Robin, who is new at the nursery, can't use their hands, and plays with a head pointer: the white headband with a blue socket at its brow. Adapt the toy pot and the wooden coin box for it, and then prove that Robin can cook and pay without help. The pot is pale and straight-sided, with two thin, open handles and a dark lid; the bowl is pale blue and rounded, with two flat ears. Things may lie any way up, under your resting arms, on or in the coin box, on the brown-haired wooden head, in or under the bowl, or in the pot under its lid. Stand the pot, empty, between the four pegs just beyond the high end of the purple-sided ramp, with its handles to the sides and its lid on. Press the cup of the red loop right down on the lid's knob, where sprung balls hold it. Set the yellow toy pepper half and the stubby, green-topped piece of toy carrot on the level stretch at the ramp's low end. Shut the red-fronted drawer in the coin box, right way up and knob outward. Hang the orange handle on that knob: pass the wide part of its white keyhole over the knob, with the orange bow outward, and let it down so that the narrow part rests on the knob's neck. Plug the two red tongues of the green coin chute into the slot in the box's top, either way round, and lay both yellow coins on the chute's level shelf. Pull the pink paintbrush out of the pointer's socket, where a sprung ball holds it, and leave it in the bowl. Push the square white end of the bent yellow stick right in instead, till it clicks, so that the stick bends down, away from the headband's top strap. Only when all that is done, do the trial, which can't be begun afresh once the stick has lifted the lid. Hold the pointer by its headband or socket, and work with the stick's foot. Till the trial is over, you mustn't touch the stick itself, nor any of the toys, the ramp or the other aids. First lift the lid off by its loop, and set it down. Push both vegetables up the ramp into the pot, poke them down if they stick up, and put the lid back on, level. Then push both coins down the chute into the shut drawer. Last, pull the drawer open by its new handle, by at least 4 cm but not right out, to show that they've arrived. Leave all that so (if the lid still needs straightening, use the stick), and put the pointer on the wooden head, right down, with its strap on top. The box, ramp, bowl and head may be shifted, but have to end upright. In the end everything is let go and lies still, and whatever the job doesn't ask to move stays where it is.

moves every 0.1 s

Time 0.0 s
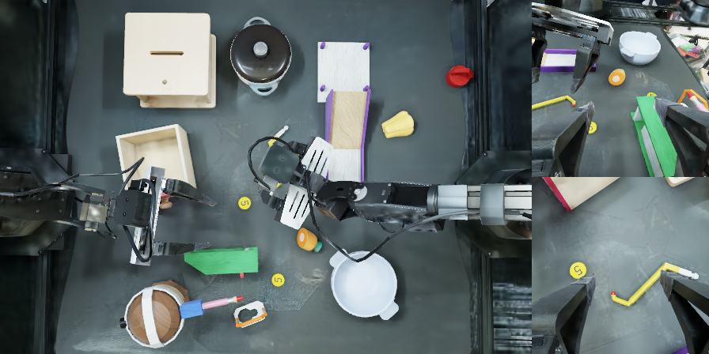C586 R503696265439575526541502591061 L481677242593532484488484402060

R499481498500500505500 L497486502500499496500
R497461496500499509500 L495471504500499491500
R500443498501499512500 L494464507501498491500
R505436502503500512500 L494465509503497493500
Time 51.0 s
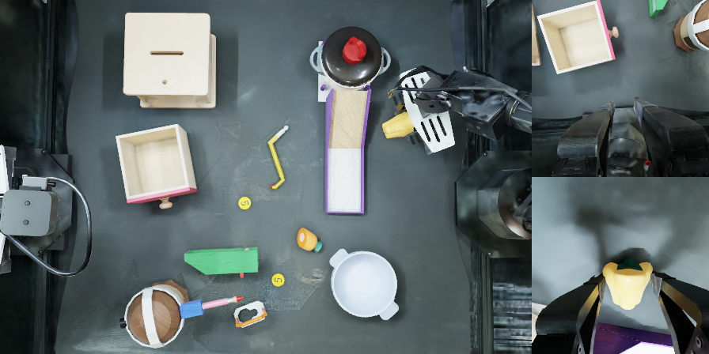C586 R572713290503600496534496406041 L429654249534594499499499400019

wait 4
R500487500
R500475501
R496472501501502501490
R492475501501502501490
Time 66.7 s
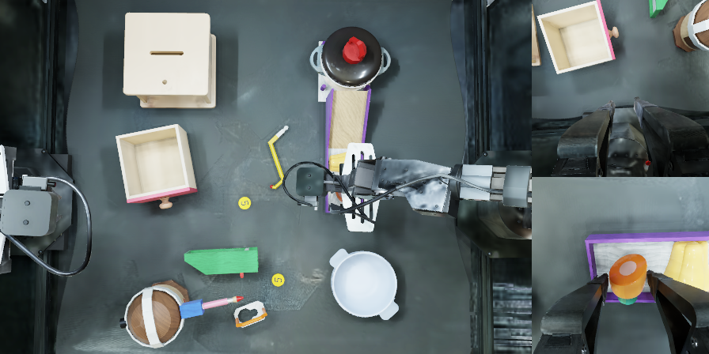C586 R542710255492599493504508600036 L429654249534594499499499400019

R500490500
R501481502500501500500
R500469503
R498461504
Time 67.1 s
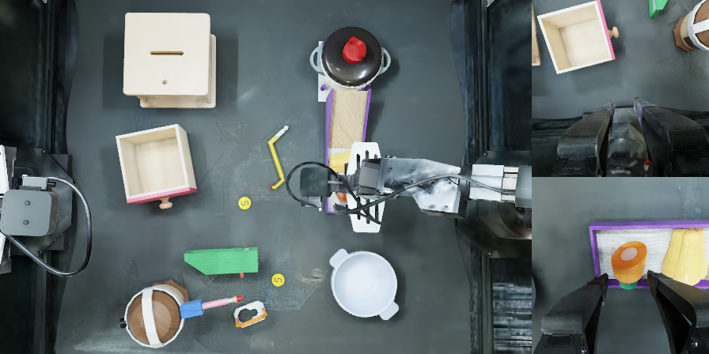C586 R544704255494600492503508600036 L429654249534594499499499400019

R495469504500501503500
R495482503
R495491502
R493493502
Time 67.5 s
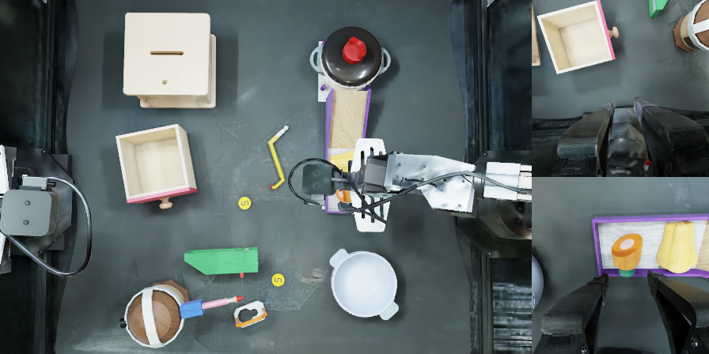C586 R544700256494599492504508600036 L429654249534594499499499400019

R494493501
R494493501
R495494501
R497496501
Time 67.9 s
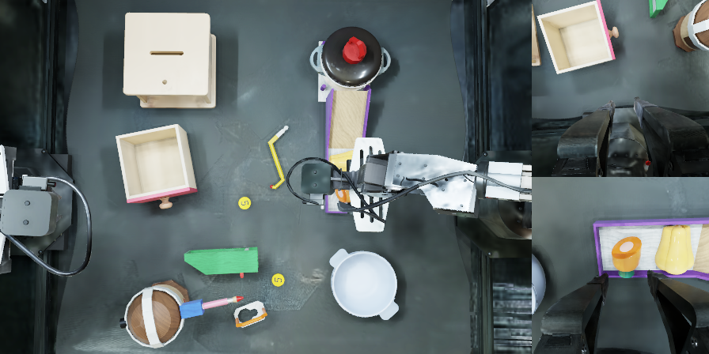C586 R543699256492599492504508600036 L429654249534594499499499400019

R498498501
hold
hold
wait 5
R504487497501499501500 L511506502500497504519
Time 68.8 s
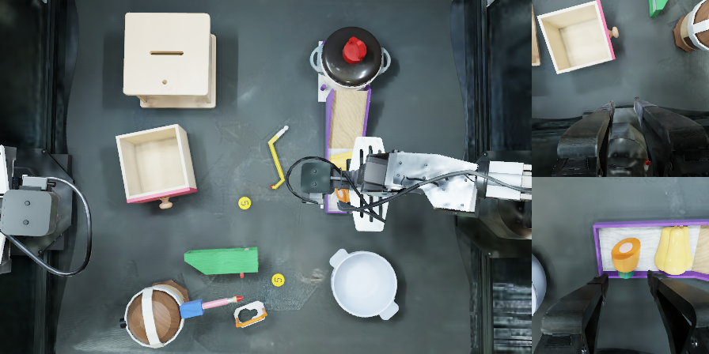C586 R543698256491599492504508600036 L430654249533594499499499400023

R506474494501499503500 L522511504499494508519
R513460491502498505500 L534518506499492511511
R517453488502497506500 L541521507498491513500
R525447487503496507500 L544528507498491514500
